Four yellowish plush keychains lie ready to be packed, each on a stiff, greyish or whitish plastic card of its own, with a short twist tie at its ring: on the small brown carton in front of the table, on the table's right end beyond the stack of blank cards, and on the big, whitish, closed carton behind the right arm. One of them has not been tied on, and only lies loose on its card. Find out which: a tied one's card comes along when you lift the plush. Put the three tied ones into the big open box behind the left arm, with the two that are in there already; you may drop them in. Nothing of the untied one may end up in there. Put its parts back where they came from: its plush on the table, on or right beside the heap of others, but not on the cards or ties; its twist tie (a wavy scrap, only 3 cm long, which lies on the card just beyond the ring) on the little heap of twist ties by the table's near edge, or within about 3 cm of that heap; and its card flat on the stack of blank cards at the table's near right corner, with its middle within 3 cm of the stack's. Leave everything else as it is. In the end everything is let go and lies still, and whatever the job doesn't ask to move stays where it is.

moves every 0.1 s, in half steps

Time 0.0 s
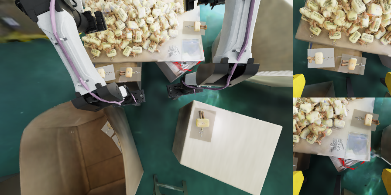C582 R549607355496589546599498513094 L436608337491588546598499519094

L488520499496488496500
L476540498491476491500
L452578497483454484500
L432602499480436480500
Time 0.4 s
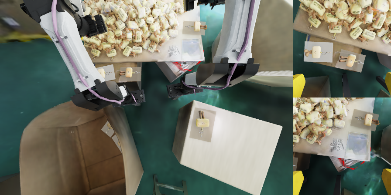C582 R549607355496589546599498513094 L433616336492592538595495531094

L418626498478418478500
L410636497478410478500
L408638495482404480500
L406636495486402483500
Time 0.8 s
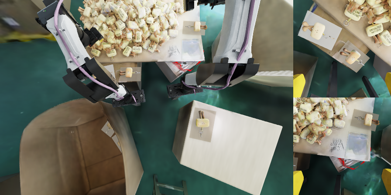C582 R549607355496589546599498513094 L422636333493598520576492565094

L408638491487400485500
L410640491489400489500
L413642487491400491500
L413644485493402493500
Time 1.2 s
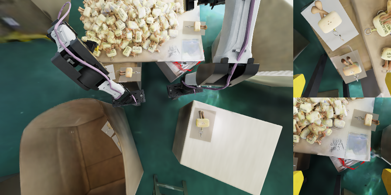C582 R549607355496589546599498513094 L409663330497600505530496595094

L421634486494408497500
L431626487496414500500
L452598493498432502500
L466574497498448502500
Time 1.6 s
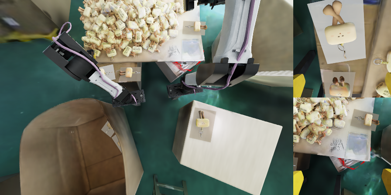C582 R549607355496589546599498513094 L400683328499600500492500600094

L478540498500466502500
L486520497498480502500
L493510491498488502500
L499508488496492500500
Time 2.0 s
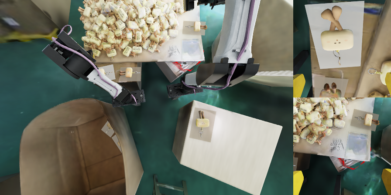C582 R549607355496589546599498513094 L398685329497600502483498598094

L501510488494494497500
L503508486494494497500
L503508486494496497500
L503506488494498497500
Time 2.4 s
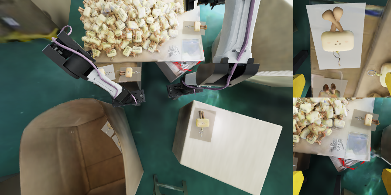C582 R549607355496589546599498513094 L397686328497600501480498598094

L503506490
L503504494
L502500496
hold
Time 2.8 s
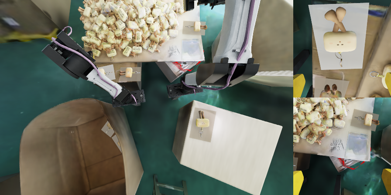C582 R549607355496589546599498513094 L397687328498600500480500598094

hold
hold
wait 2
L498520500
L498540498500498502500
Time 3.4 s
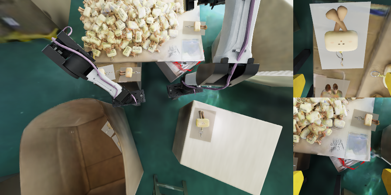C582 R549607355496589546599498513094 L398688327499600499480501598094

L499572494
L497594494498496502500
L490592501500496504500
L485582507503496506500
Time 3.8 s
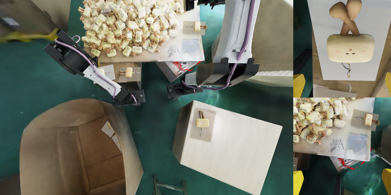C582 R549607355496589546599498513094 L400700324502600495479505598094

L481568512505498509500
L481564512507498509500
L483558512507498509500
L487552509505498507500
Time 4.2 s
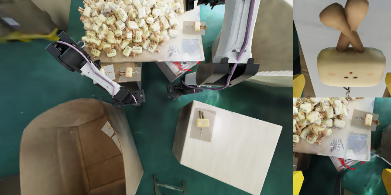C582 R549607355496589546599498513094 L399712324500600495478505598094

L487530509505498507500
L487514511505498507500
L489504509503498506464
L493502507504500504464
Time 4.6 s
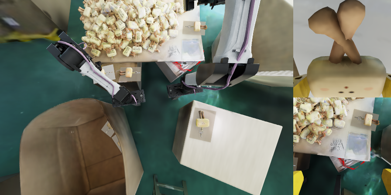C582 R549607355496589546599498513094 L398715325499600497478503597077

L496502504502500502481
L498502504502500502487
L498502502502500502488
L500502502500500500488
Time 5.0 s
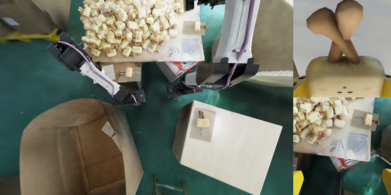C582 R549607355496589546599498513094 L398715325498600497478503597071

L500482502
L500464502
L498436504
L496410504
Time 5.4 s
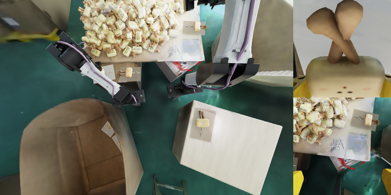C582 R549607355496589546599498513094 L398714324499600496478504597071

L493406507
L493418509
L495446506
L500466502
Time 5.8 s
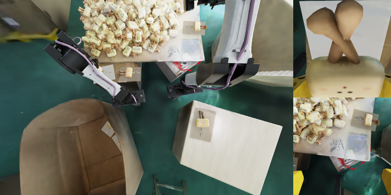C582 R549607355496589546599498513094 L398703325499600497478503597071

L498474502
L493476505
L491476509
L491476509504500504490
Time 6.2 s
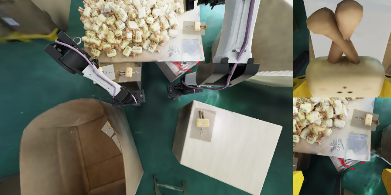C582 R549607355496589546599498513094 L398703324500600496478504597071

L491478511504500504490
L491484509
L495492506
hold
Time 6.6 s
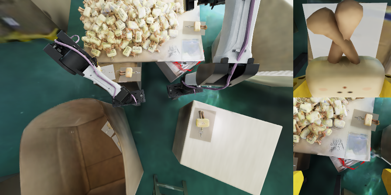C582 R549607355496589546599498513094 L397700325498600497478502597071

hold
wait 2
L502498500500514502490
L502494500498526502490
L517488508498552502490
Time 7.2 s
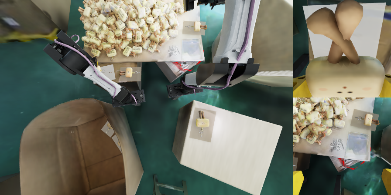C582 R549607355496589546599498513094 L397699325497600497482502598071

L531486513496572500490
L560484524494590495490
L580488526493602493490
L594490527493606489490
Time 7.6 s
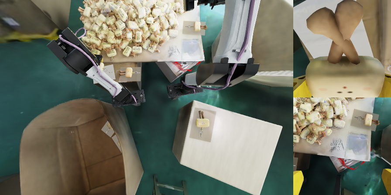C582 R549607355496589546599498513094 L405696331496600498524503597071

L600492526493608489490
L600492528495608489490
L602492530497608488490
L602494530499606488490
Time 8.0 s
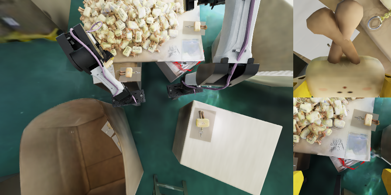C582 R549607355496589546599498513094 L420693337497600497570504571071

L602494530499606488490
L604496528501606490490
L604496528501606490490
L604496526503606490490
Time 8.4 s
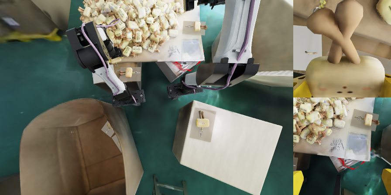C582 R549607355496589546599498513094 L433692342497600498595503532071

L602496528503606488490
L602496528503606488490
L602496528503606490490
L603498534505608490490
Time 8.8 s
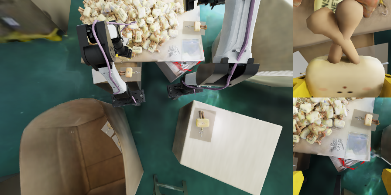C582 R549607355496589546599498513094 L450691347499600499597501474071

L603500538507608491490
L603508536505608488490
L603516532503606490490
L604530528501608492490
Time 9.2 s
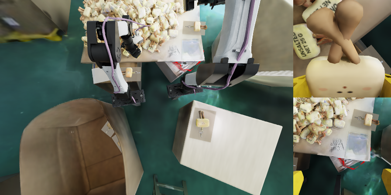C582 R549607355496589546599498513094 L466689353500600503570502429071

L602540524499608494490
L590552521496606496490
L580560522496604498490
L557572516494588499490
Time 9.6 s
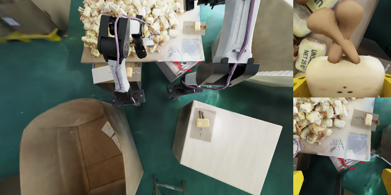C582 R549607355496589546599498513094 L479695356500600500527500404071

L537582512494572501490
L520588506496548502490
L510588503498532500490
L510580505500520498490
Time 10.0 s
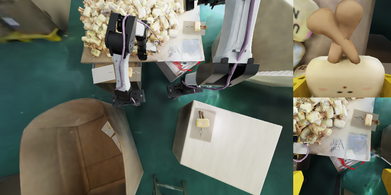C582 R549607355496589546599498513094 L481706357498600498505498400071

L510574503500514496490
L510556497498510496490
L509542495498508496490
L507532493498506496516
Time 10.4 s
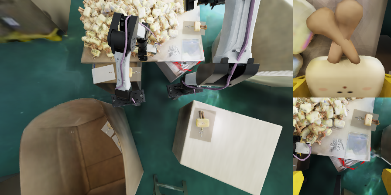C582 R549607355496589546599498513094 L481711358498600500502500400072

L505528488496506496516
L506526484494506497512
L504526482492504497500
L504524482492504497500
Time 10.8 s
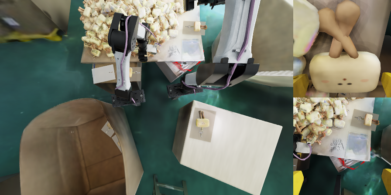C582 R549607355496589546599498513094 L481712359498600501502501400085

L504520482494504497500
L506514484494502497500
L505512486494502497500
L503510486494500497500
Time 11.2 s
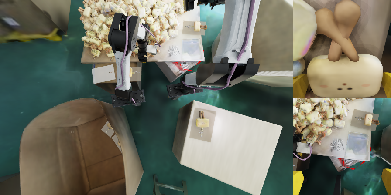C582 R549607355496589546599498513094 L481713359499600501501501400085

L505508486494500497500
L505508486494500497500
L503508486494500497500
L503506488494500497500
L503506488494500497500
L503506488
L503506488
L503506488
L503506488
L503506488
L503506488
R508516517494512503500 L503494488
R519532534487524505500 L503480488
R536562564477544510500 L503468488
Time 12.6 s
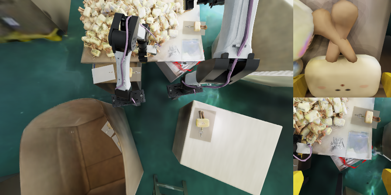C582 R549609356496590544599500510094 L482713359499600501501501400085

R552580587471562513500 L503454490
R562594605473578513500 L504442498
R567598611475586514500 L505430507
R568602607479592512500 L504420518508500499500
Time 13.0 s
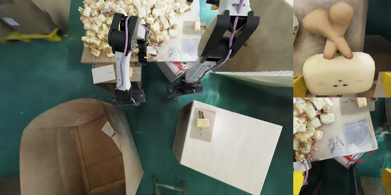C582 R557625371500597525597505478094 L482712354499600493500493400085

R570602607481596512500 L502414524512500499500
R568608601485598511500 L495414526512498499500
R567614599485598511500 L491414525512498499500
R565618593487598511500 L466418515510496501500
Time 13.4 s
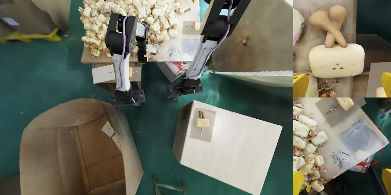C582 R567647390502599510573505432094 L482704353500600492499492400085

R563622591491600509500 L443420504510494501500
R564626585495600508500 L397432488508488501486
R562628580497600508500 L362448470504486502486
R555622572499596508500 L345462461504486504479
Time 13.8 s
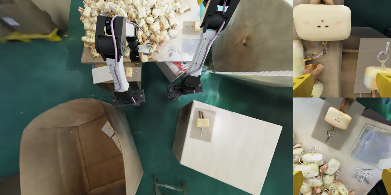C582 R576668405501600506534505406094 L466700347502599490507490401069

R546620561499592508500 L343466459505488507486
R529596535497574508500 L345468457511490509479
R516572520495558508500 L341470460515492512486
R505538507496538504500 L348474467517492514488
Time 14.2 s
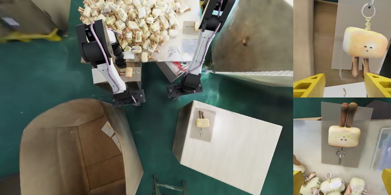C582 R581683412500600505502505400094 L446699336504599487516486402046

R504516502498522502500 L354476474518494518494
R501508492496512502500 L387480487518498518500
R501508492496508502500 L412482497519500516500
R501508490496506502500 L441480510517502514500
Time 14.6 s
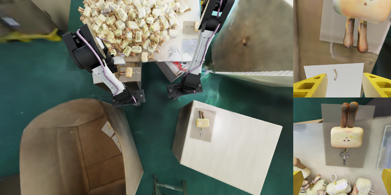C582 R581684414500600506494506400094 L430701329504599490522489403040

R501508490494504501500 L458476518515502514500
R501508490494502499500 L468474521513502513500
R501508490 L472472519511500513500
R501508490 L472472517509498513500
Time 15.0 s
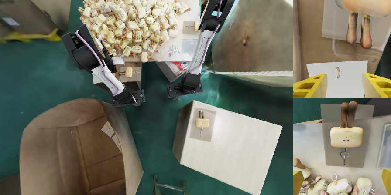C582 R581684414500600506492506400094 L428701329503600492520492402040

R501508492 L474472516509498513500
R501508492 L477474514507498511500
R502506496 L481482510505498509500
L487492505
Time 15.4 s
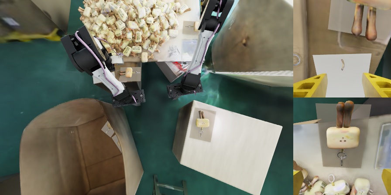C582 R581685413499600504492504400094 L426698331499600496521496402040

R504498500 L492496503
R502496502 L496498504
R502496502 L497498506
R502496502 L499498506
